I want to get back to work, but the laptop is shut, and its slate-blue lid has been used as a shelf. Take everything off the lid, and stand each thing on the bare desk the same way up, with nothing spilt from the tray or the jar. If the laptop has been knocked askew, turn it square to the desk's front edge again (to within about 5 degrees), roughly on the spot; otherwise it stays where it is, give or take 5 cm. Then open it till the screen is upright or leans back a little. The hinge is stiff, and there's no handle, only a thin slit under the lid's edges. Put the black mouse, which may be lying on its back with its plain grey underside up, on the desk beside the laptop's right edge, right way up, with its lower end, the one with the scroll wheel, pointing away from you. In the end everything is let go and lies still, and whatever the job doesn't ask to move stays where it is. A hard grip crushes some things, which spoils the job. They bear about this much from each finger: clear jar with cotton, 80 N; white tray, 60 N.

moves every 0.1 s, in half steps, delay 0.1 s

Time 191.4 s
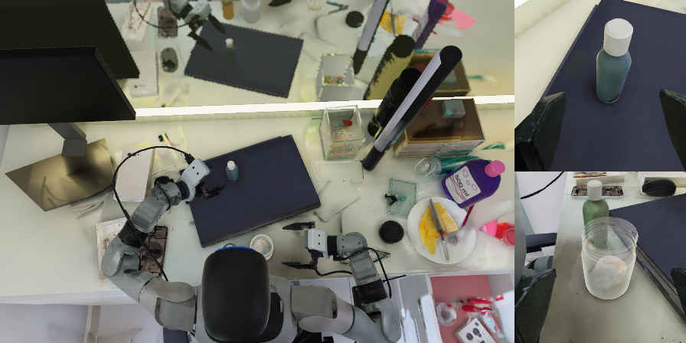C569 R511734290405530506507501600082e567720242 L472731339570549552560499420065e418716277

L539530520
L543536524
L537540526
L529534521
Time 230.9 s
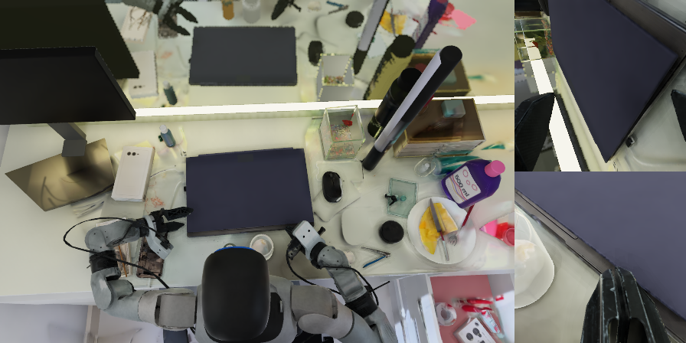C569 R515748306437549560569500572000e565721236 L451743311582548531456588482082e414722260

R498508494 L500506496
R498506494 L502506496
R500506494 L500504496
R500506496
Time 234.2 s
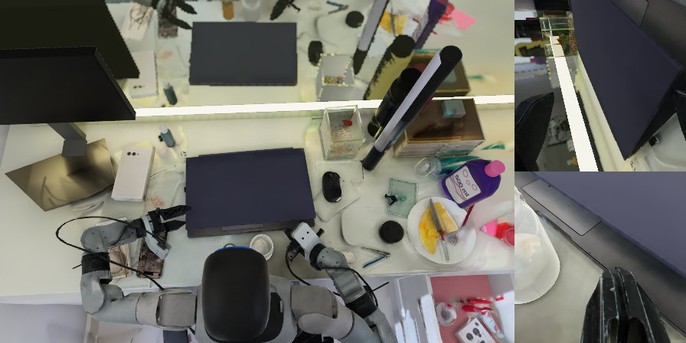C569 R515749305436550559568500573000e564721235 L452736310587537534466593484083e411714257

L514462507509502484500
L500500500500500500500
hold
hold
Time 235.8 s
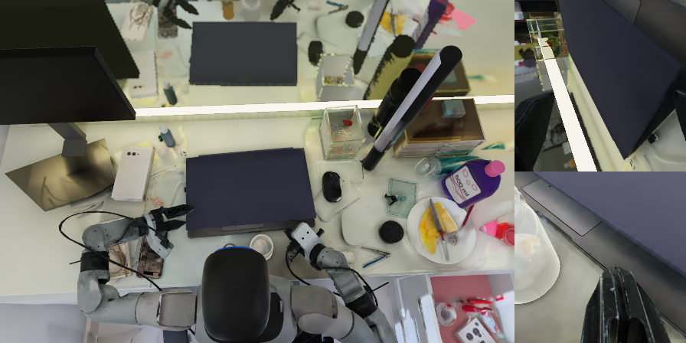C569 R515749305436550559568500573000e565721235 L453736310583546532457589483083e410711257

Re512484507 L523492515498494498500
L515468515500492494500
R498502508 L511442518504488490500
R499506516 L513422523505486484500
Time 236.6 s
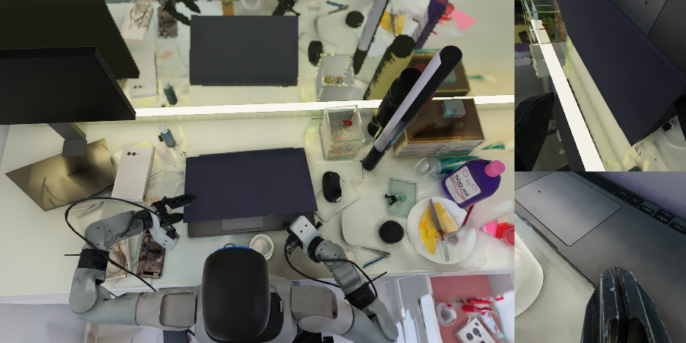C569 R514750310436549559568500574000e566722241 L455728315577549540457587475083e409702256

R510532502 L506396552517478473500
R510526500 L503390558519476473500
R508516498 L499388570521474473500
R508516498 L496398576519472473500
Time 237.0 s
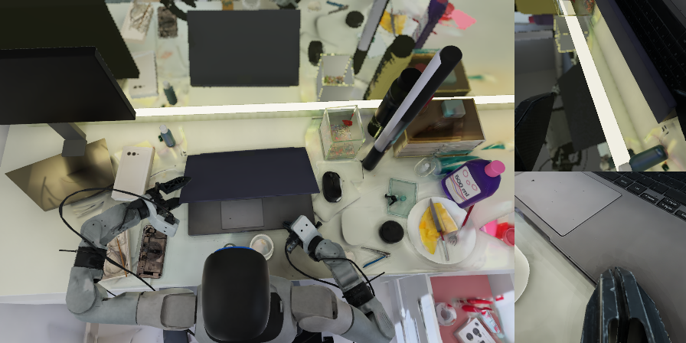C569 R514754311435547559568501574000e565724241 L455714324575539553468592477083e409699258

R508514496494502496500 L492408586519470475500
R508514496494502496500 L484424591515468477500
R508514496494502496500 L479438601515466479500
R508516496494502494500 L475452605515464483500
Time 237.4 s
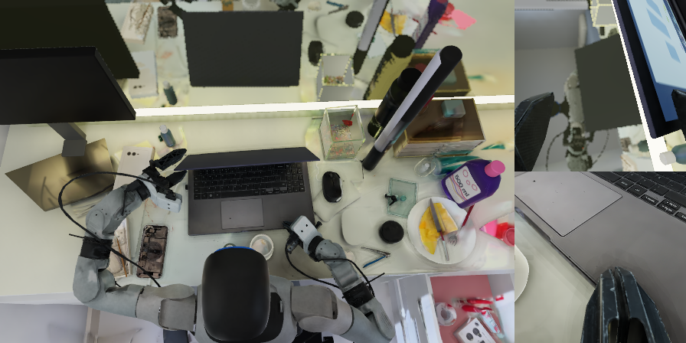C569 R514754311435547560567500574000e564724241 L455699337571523567483597484083e411703265

R508514496494502494500e508488506 L471466611515462487500
R508514496494502494500e508488506 L471476611516462489500
R508514496494502496500 L469490612514462491500
R508516496494502496500 L471500607514462491500
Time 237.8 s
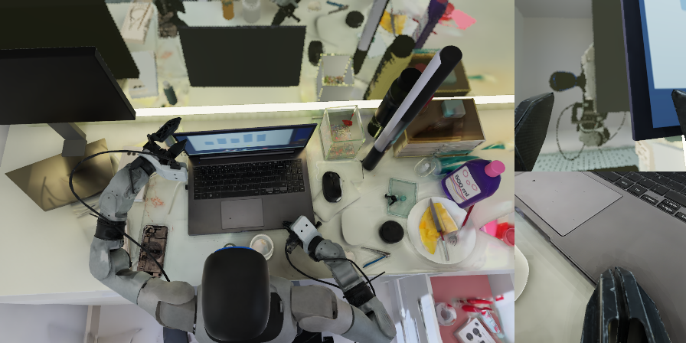C569 R514754311435547560567500574000e565723241 L454693355560510580495599491083e416707277

R508514496494502496500 L472508591512468495500
R508514496494502494500 L473512575510472498500
R508514496494500494500 L478512553506480502500
R508516496494500494500 L482508537504484502500
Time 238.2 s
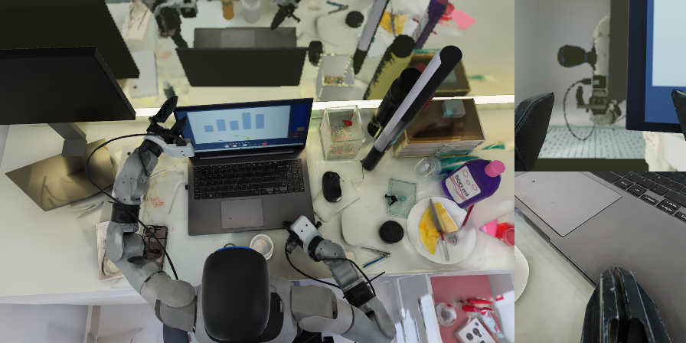C569 R514754311435547560568500574000e565723241 L452693369547501588502600498083e422709285

R508516496494500496500 L487504521502490502500
R508514496496502496500 L490502510502492502500
R508514496494502494500 L494500506500494504500
R508514496494502494500 L498498504
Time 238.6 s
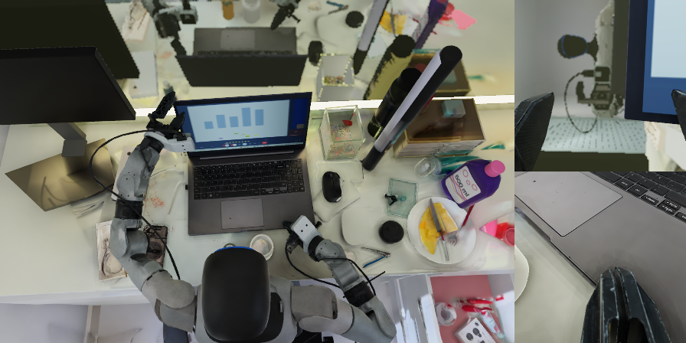C569 R514754311435547559567500574000e565723241 L450694372543500590502600499083e423709287

R508514496494502494500 L498500504
R508514496494502496500 L498498504
R508514496494502496500
R508514496494502496500
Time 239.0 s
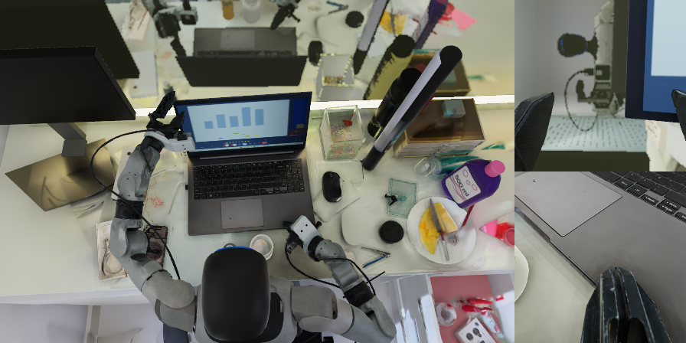C569 R514754311435547560567500574000e565723241 L450694372542501591501600499083e423709287

R508516496494502496500
R508514496494502496500
R508514496494502494500
R508514496494502494500
R506504498494502494500 L497500488
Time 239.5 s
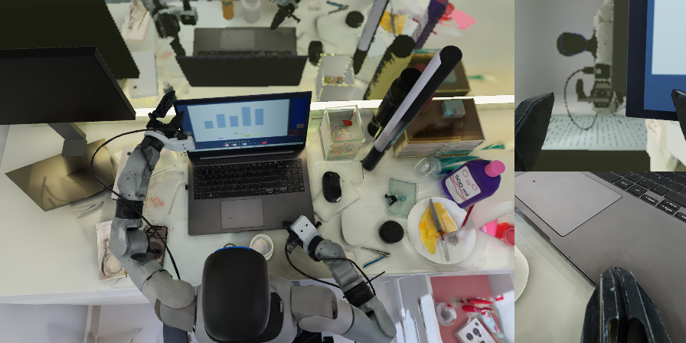C569 R514754311435547560568500574000e565723241 L450694372542501591500600499083e423709287

R504494500496500496500 L493502476
R508468500496500496540 L488502449
R514444501498500496540 L489496428504506498500
R528424499502500498539 L493490434504506496500
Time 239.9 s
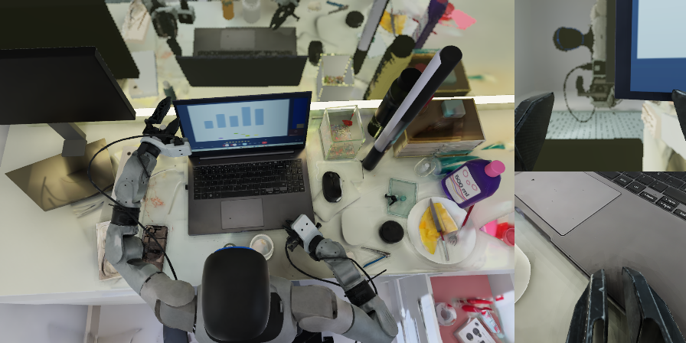C569 R515752311436550558568502573021e566721242 L446697368539503592499600497083e420711282

R542422496502500500519 L502484448506506496500
R538436498504500500506 L507482472506504496500
R526448505 L503488484
R514470505 L506490494
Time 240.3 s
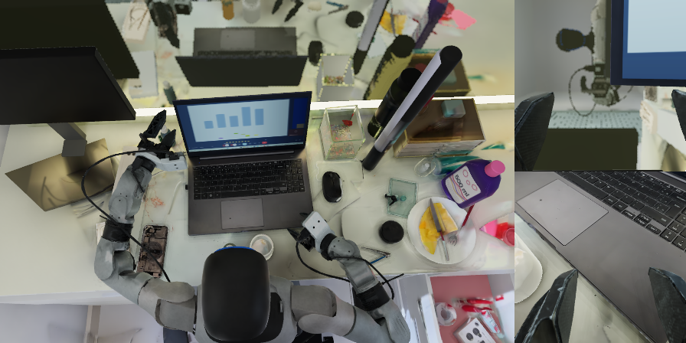C569 R521741309436550558568502573049e569714240 L445696360540502591500600498083e416712275

R508484504e506480502 L502494496
R504492504e506484504 L502496496
R502494506 L502496496
R502494508 L502498496
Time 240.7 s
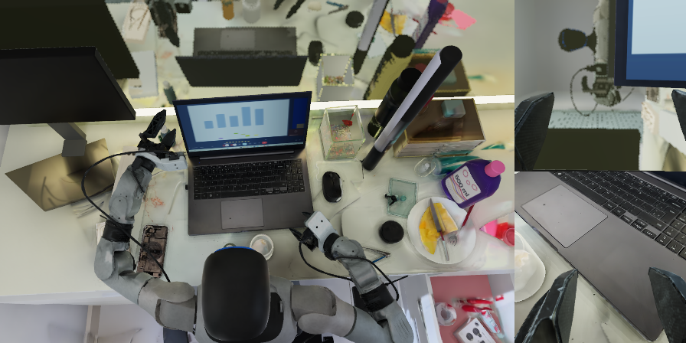C569 R522739309435550558568502574049e570712239 L445696360540501591501600499083e415712275

R504496506
R504498504
R502498504
hold
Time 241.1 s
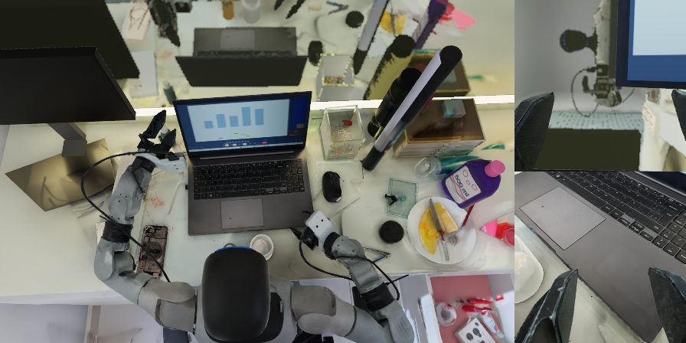C569 R522738310436549559568501574049e570711239 L445695360541500591501600500083e415712275

hold
hold
hold
hold
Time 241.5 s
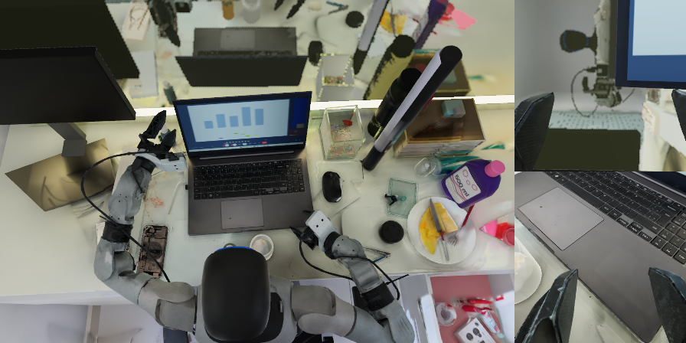C569 R522738310436549559568500573049e570711239 L445695360541500591501600499083e415712275

hold
hold
hold
hold
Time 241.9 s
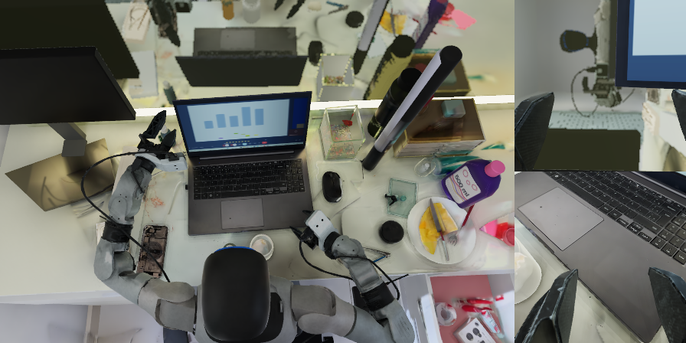C569 R522738310436549559568500573049e570711240 L445695360541500591501600499083e415712275

hold
hold
hold
hold
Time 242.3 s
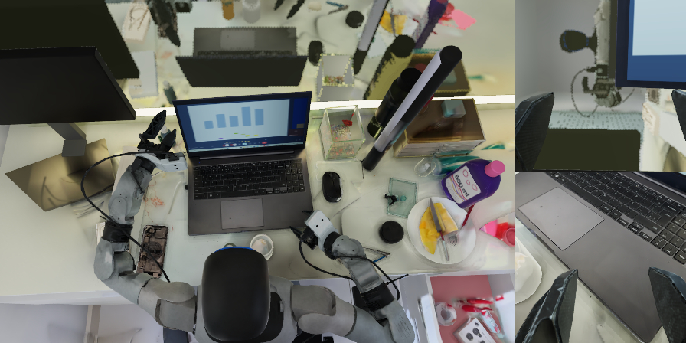C569 R522738310436549559568500573049e570711240 L445695360541500591501600499083e415712275

hold
hold
hold
hold
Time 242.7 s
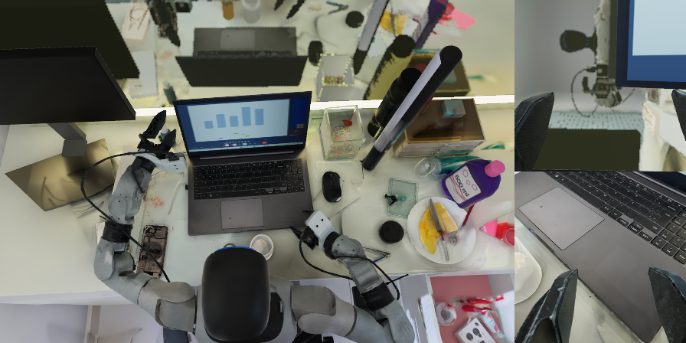C569 R522738310436550559568500573049e570711240 L445695360541500591501600499083e415712275

done
